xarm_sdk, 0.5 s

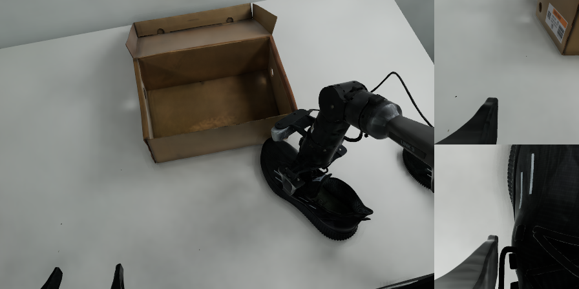R 279 -177 65, -20 13 -97, 41 -89 -20, 100. L 168 262 132, 91 -20 -36, -18 -98 8, 100. Camera 40 67 810, 42 -10 -90, -22 -98 0
right.set_servo_cartesian([279.5, -176.8, 64.6, -168.2, 7.1, 26.0])
right.set_gripper_position(850)
left.set_servo_cartesian([168.0, 262.5, 132.0, 166.7, -68.5, 1.8])
left.set_gripper_position(850)

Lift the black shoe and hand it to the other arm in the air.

right.set_servo_cartesian([277.0, -179.0, 55.8, -168.5, 9.5, 26.0])
